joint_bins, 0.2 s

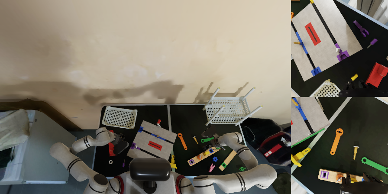R joints 13 40 -119 -95 -81 -62 153, 270 -408 148, 12 12 -99, 61 -79 -2, 39. L joints -41 -64 120 118 104 80 -101, 299 190 172, 18 -17 -97, -57 78 -25, 18. Camera -12 21 1329, 50 0 -87, 0 -100 0

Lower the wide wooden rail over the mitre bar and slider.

127 127 122 129 123 125 141 169 158 138 117 123 126 108 154 71
